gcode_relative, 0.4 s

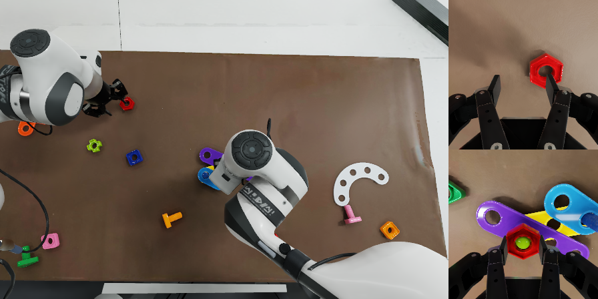R 521 -39 53, 1 0 -100, -8 100 0, 44. L 715 365 40, 0 0 -100, 68 -74 0, 59. Camera 459 14 760, 15 -2 -99, 0 -100 2

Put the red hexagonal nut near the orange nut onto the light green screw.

T1 G91 G1 X0.2 Y0.4 Z-0.3 A0.2 B-0.2 C-44.5 S4.8
T2 G91 G1 X0.0 Y0.0 Z0.0 A0.0 B0.0 C0.0 S59.3
